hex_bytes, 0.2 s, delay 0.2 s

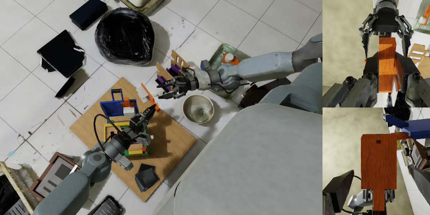R -8 808 332, -96 1 -26, 6 98 -20, 78. L -27 789 260, 64 12 76, 10 97 -24, 20. Camera 1200, 0 95 31, 100 0 0

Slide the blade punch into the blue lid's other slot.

7298EC7F174D9667E43AF7976D779F86C73A68CFFF
